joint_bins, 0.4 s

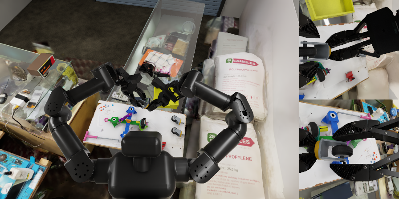R joints -113 -51 93 -111 -100 60 23, 393 -38 149, -3 63 -77, 93 -27 -26, 10. L joints -105 39 -88 -98 50 31 -74, 416 5 178, -30 -56 -78, -90 44 3, 49. Camera -159 -7 1091, 55 -3 -84, -2 -100 3

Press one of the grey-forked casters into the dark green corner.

128 128 128 128 128 128 128 0 130 127 127 125 128 129 133 112
